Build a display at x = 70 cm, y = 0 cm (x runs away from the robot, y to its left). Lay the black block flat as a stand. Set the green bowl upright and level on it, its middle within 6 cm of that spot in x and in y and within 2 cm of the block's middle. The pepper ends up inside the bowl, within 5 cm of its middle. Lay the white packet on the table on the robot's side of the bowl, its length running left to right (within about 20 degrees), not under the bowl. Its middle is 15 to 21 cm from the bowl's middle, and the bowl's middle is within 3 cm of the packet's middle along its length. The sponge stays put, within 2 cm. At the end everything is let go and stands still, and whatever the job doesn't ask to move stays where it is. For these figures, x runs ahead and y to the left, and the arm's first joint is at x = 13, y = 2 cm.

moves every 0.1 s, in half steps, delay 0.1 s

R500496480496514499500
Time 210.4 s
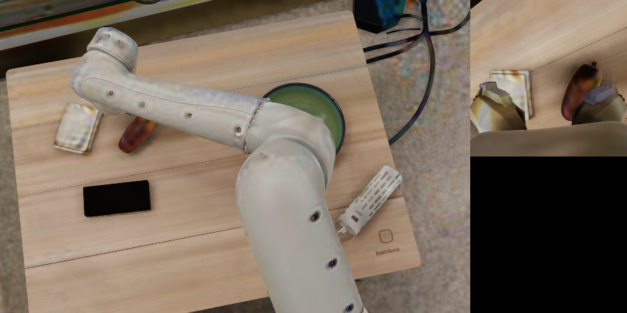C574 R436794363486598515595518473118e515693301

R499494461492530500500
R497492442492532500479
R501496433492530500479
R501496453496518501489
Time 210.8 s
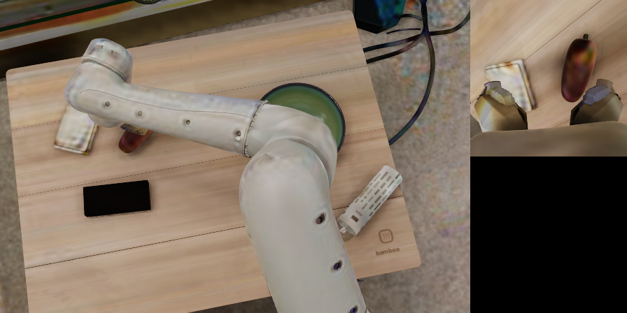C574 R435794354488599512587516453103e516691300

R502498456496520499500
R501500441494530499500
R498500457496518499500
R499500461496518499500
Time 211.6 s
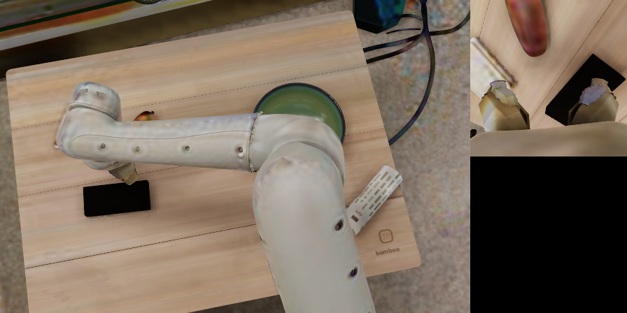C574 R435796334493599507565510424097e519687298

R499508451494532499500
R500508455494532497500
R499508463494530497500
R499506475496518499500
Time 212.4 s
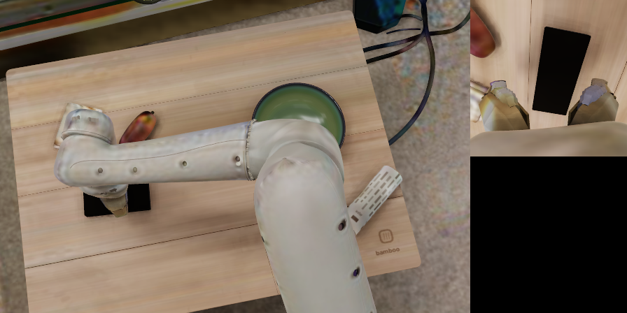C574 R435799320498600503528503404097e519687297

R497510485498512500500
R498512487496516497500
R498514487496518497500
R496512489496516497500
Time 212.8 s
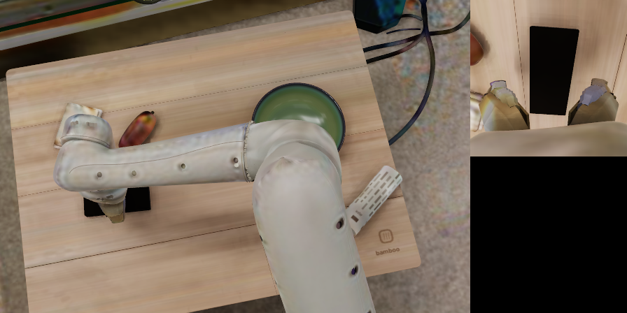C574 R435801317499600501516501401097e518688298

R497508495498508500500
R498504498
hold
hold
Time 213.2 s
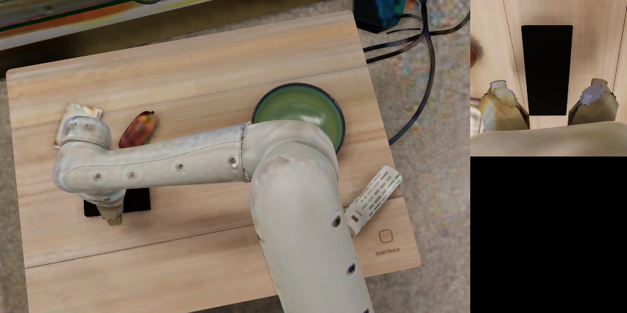C574 R435802316499600500511500401097e517689298

hold
R503516507500512500500
R505530515500524500500
R508538514500528498500
R505536507500528498500
R502532502498526500500
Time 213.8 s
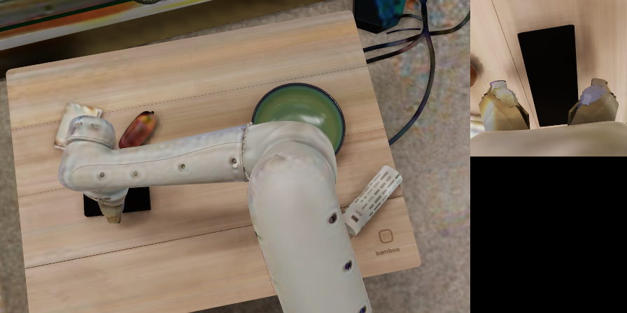C574 R436807319500600500493500400097e517692299

R500530500498526500500
R500518500500516500460
R500506500500504500460
R500502500500500500460
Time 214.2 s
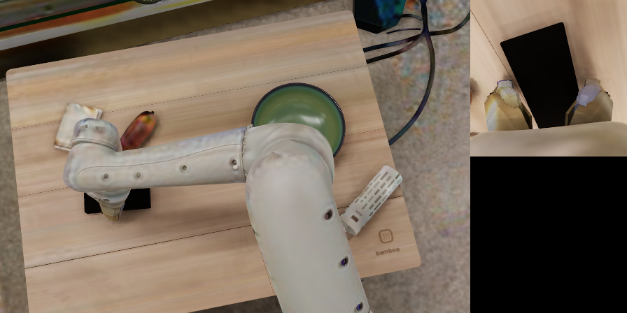C574 R436811319500600500479500402078e517695300

R500502500500500500460
R500500500500500500460
R500500500500500500460
R500480500
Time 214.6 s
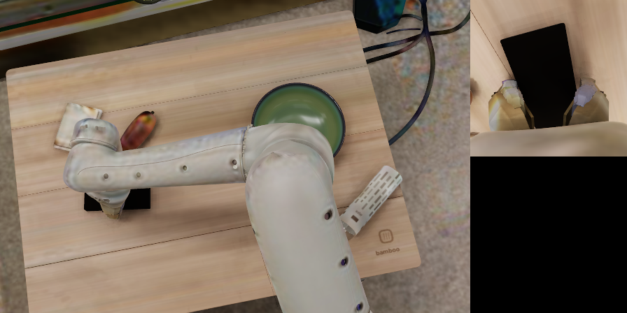C574 R436811319500600500479500402072e517695300

R500460500
R515446507502500500460
R530446514502498500460
R526466513502500500460
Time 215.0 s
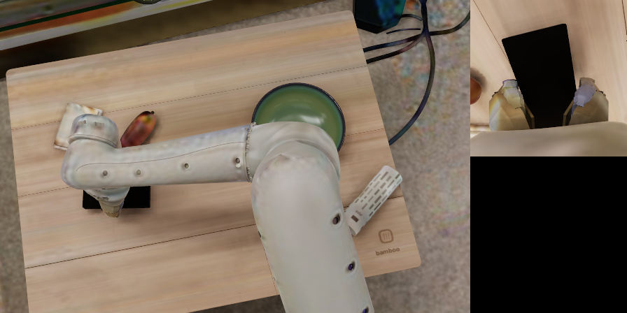C574 R437805319500600499479499402071e519691299

R511486506
R500496500
R498496500
R498496500
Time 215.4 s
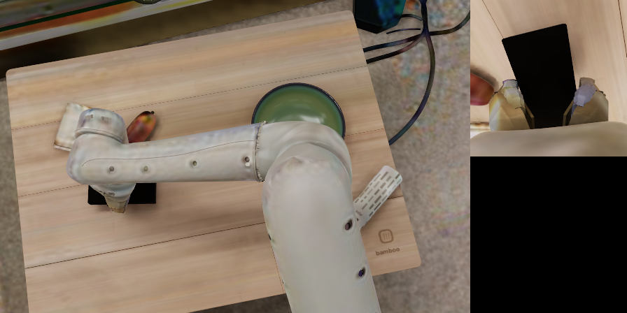C574 R440802320500600500479500402071e522689298

R498496502
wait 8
R521494506500484500490
R544488515500468500490
R567492523500470500490
R575496524500472498490
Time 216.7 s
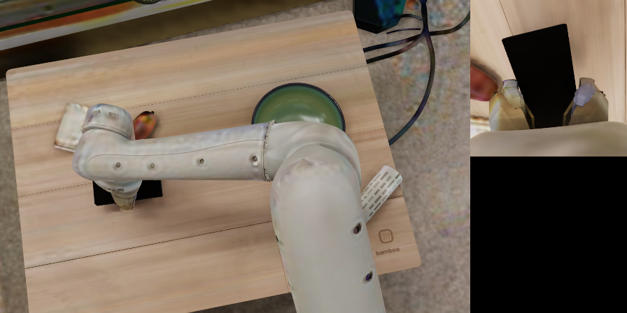C574 R444800322499600500495500400071e525688296

R563500520498482498490
R561502520498480500490
R569506523500470500490
R554506518500482498490
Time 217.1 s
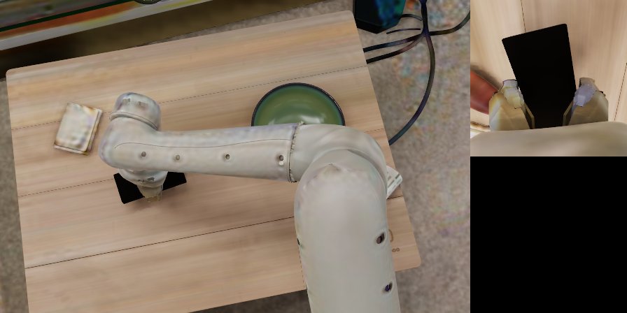C574 R456800326499600500515500401071e533686294

R550508516500482498490
R558510517500470500490
R569514521500468500490
R566516519500468500490
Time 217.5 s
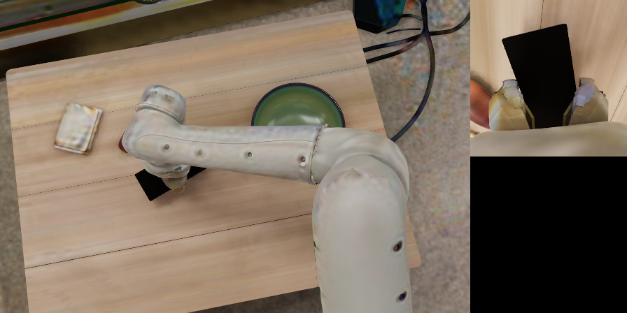C574 R465801329500600500532500405071e538686292

R556518515498468500490
R551522512498468498490
R531516508500482498490
R526518505500484500490
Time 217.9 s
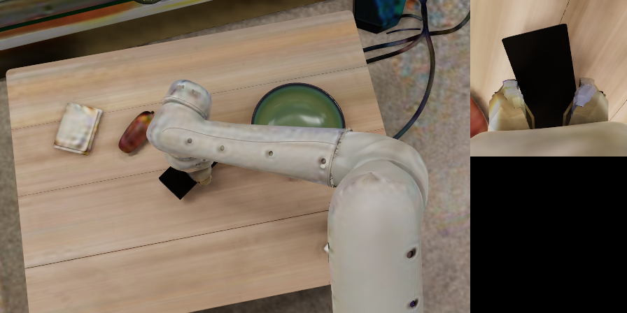C574 R476804333500600500556500417071e544687291

R526520505498476500490
R528520503498482498490
R516520503500492500490
R510520500
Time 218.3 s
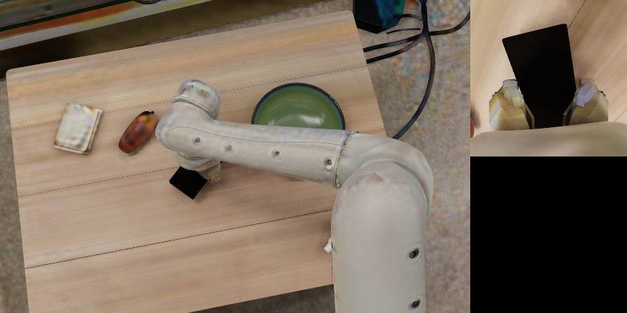C574 R479806334500600500566500425071e546688291

R511522498
R511520498
R509520498
R506520499
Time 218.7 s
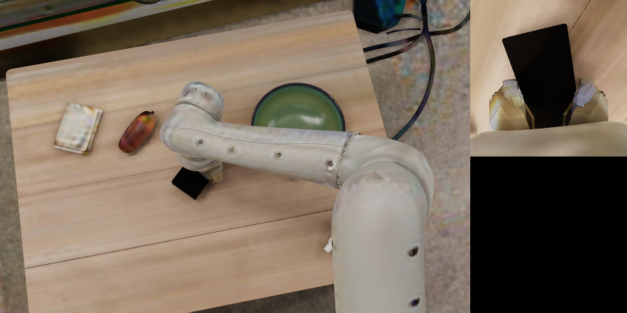C574 R480809334499600500567501425071e546689291

R504518499
R504512499498500498518
R502506498498500498518
R500504498500500500515
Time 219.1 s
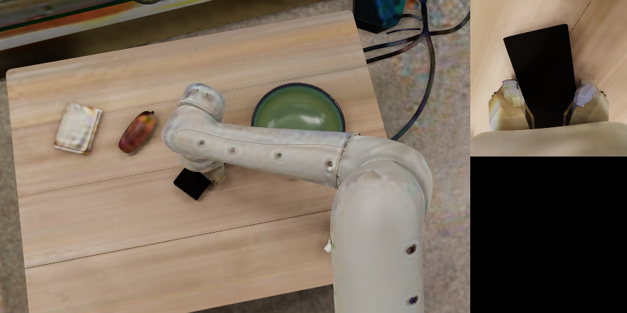C574 R481811334500600500567500425079e546691291

R501504496
R503504496
R502504498
R502504498
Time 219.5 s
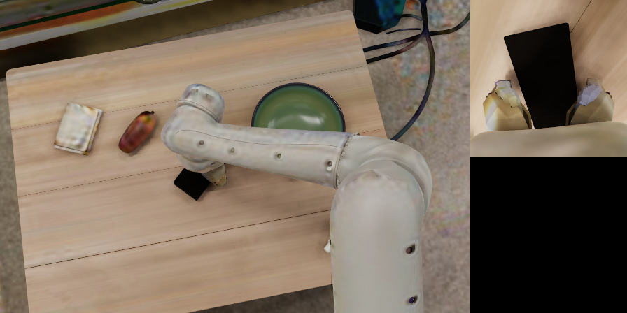C574 R480811334500600500567500425087e546690291

R502504498
R502504498
R502504498
R502504498
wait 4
R502474498
R502448500
R517424507501492506468
R537418511502484511468
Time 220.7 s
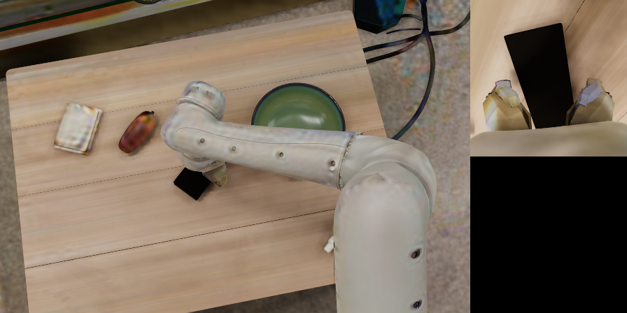C574 R481806334499600499568500426081e548688289

R560434516502488511481
R566450515502490509500
R568458515502490509500
R570464517504490511500
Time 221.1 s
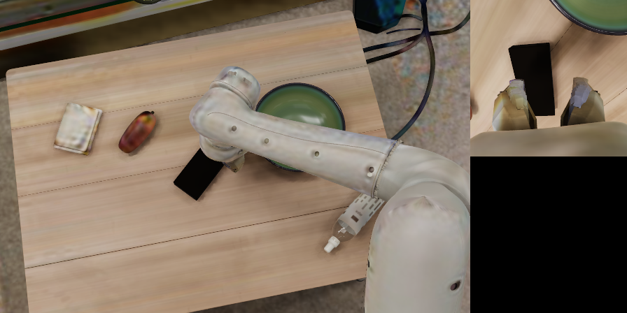C574 R492795335492600499575505435056e558682281

R572470518504490511500
R574474516502492509500
R545482511503496507500
R545486511503494507500
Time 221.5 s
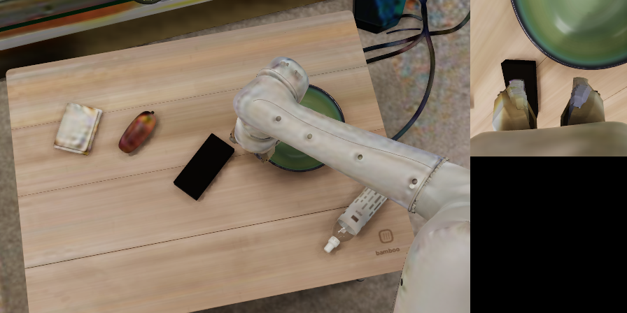C574 R505790338486599500580512441056e568680274

R557484513502488509500
R572484516502492509500
R575490512502492509500
R577492513504488511500
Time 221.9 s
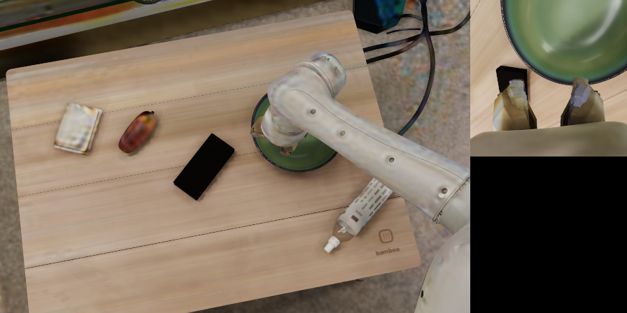C574 R516787341480598501584518448056e574680268

R567494511502490509500
R570496509502492509500
R569498511504488511500
R559500509502492509500
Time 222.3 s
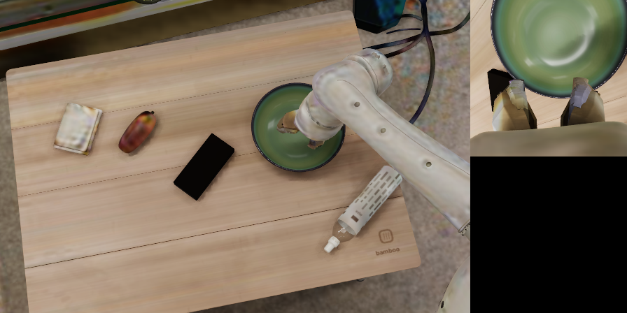C574 R529786343473596501587525458056e581682263

R557502509504490509500
R563500512506484511500
R548502507502492509500
R546506507504494509500
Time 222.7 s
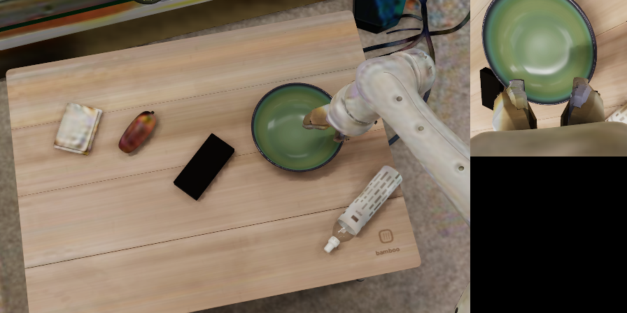C574 R540785345466594502589532467056e586686260

R549504509506486511500
R540504506502492509500
R534508504504492509500
R533506506506488509500
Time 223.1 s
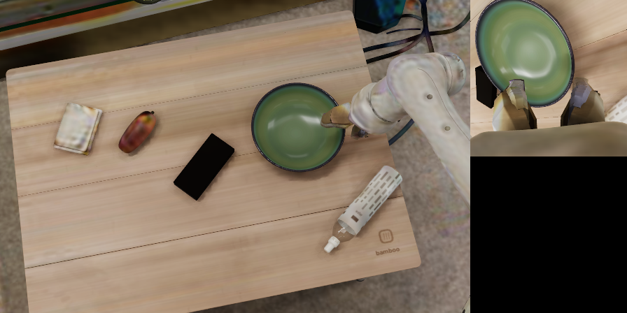C574 R548786346461592502589538473056e589690258

R533506506504492509500
R526508505504492509500
R522510504505492507500
R520508504505492507500
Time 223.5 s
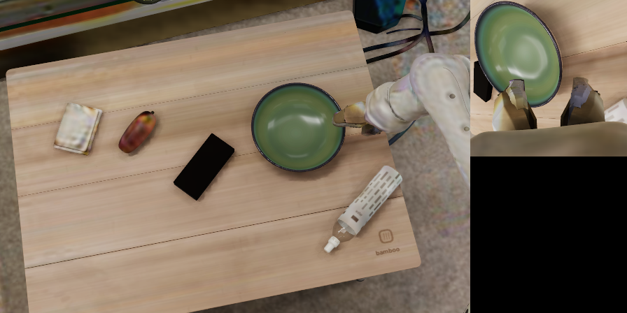C574 R554787348455589503588545484056e592695257

R516506503503494507500
R510504502
R506508501503496505500
R504510503505492505500
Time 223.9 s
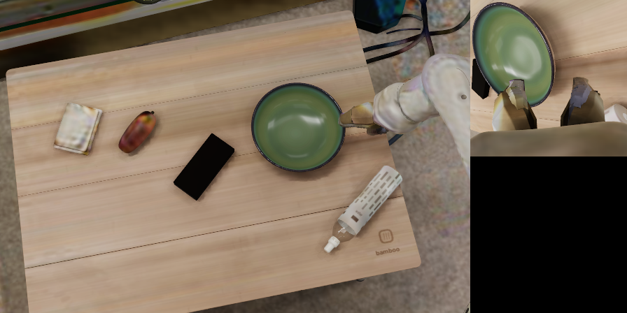C574 R557789348451587503587548488056e593698257

R504512503505492507500
R501510504504492509500
R502508502503496505500
hold
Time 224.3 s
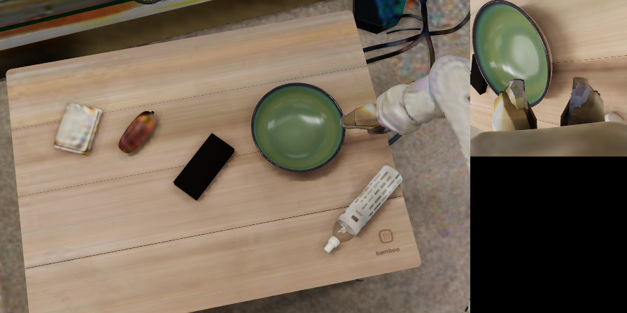C574 R558791349448585503585552494056e593701257

hold
R498496502
R498496502
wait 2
R489514502
R479532502
R473542501
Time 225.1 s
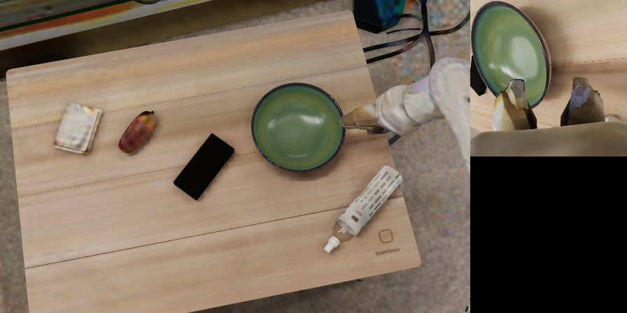C574 R557793349448585504585552495056e594702257

R471542503
R473538503
R473536501
R475530501
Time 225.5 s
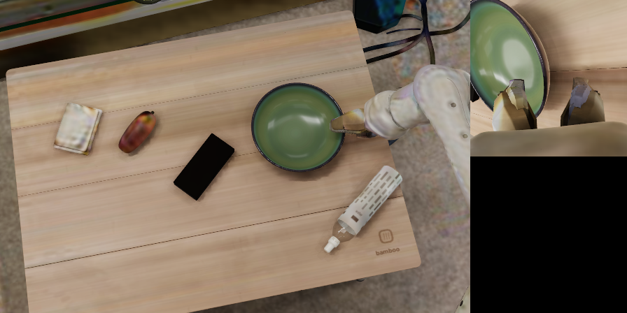C574 R553800350448585504585552495056e593706259

R478526500
R485516501500498502460
R492506500500498502460
R496502501500500500460
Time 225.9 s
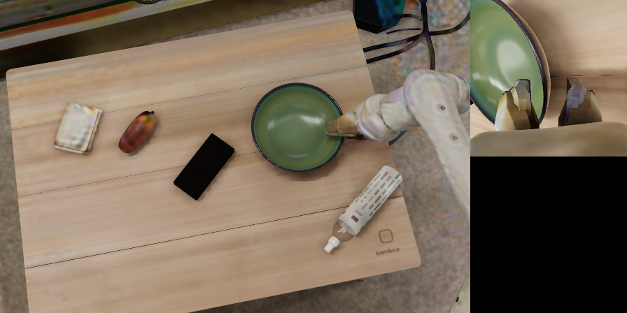C574 R551804350447585504585553495033e593708260

R496500501500500500477
R496500501498500500493
R496500499498500500493
R496500499500500500493
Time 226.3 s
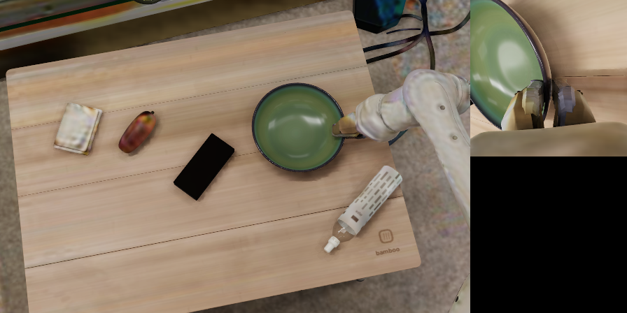C574 R550804350447585503585553495007e592708261

R496478499
R494456499
R478438496
R462432495
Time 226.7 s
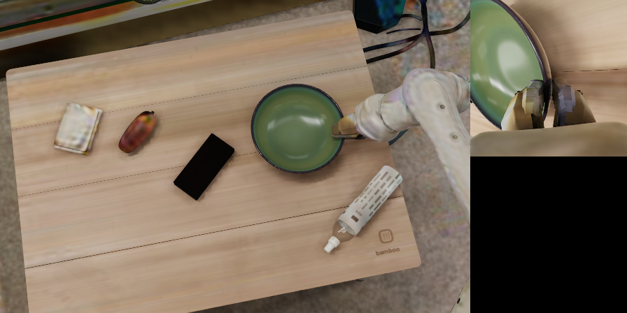C574 R550802349448585502585552495007e592707260

R472454497
R491476504
R499490504
R497492504
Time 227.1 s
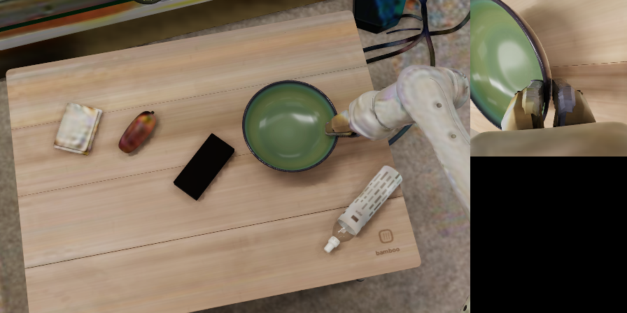C574 R545795347448585503585552495007e592701258

R499492504
R499492504
R499492504
R497492504
R497492506
R499490506
R499490506
R499490506
R497492504
R497492504
R497492504
R497492504
R497492504
R497496504
R500498502
hold
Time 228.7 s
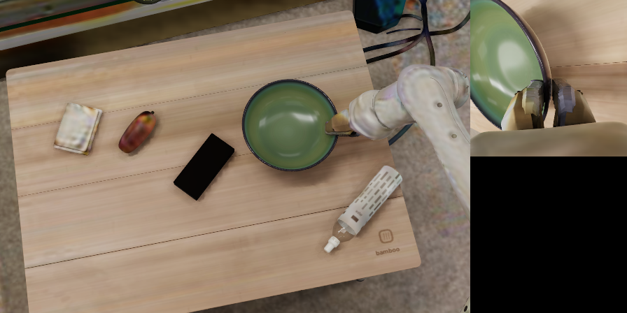C574 R545794348447585503585553495007e592701258

hold
R475492493
R452484483
R437484476
R439488476
R449492478
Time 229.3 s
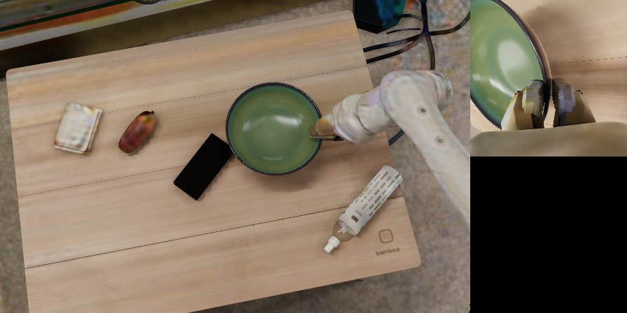C574 R537792345447585503585553494007e592698257

R447494478
R441496477
R453496481
R452498483
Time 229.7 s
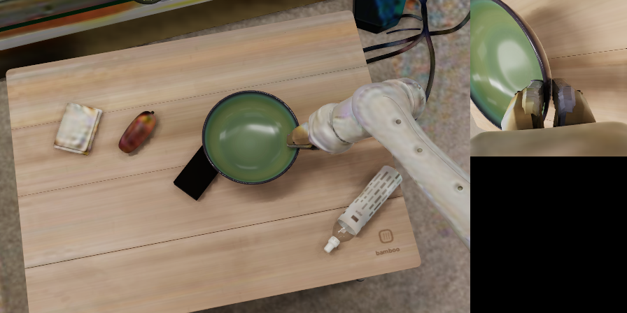C574 R524791340447585503585553494007e591695257

R441502481
R432504475
R435504477
R443508481
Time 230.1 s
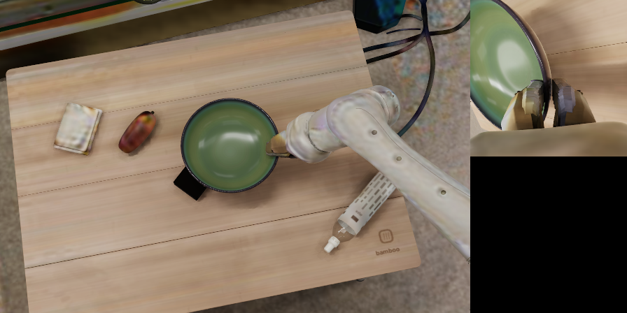C574 R513792336447585504585553494007e590693258

R450510484
R470508488
R473510491
R475512493
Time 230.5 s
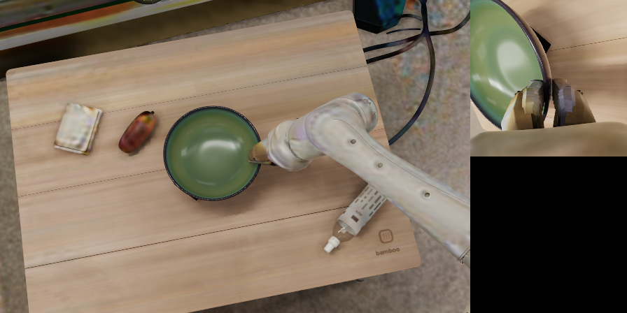C574 R506793333447585503585553494007e588693259

R473512491
R481516492
R489518496
R491520496
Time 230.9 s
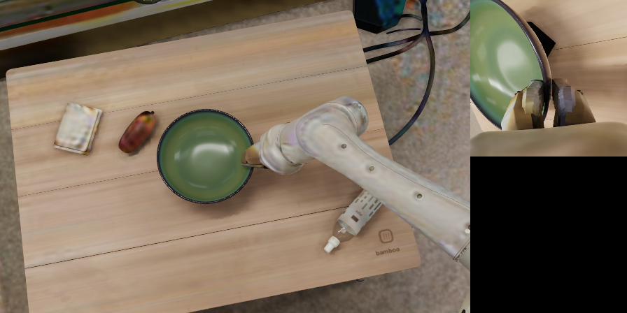C574 R502795332447585504585553495007e587693261

R493518497
R496518497
R498520498
R498518498
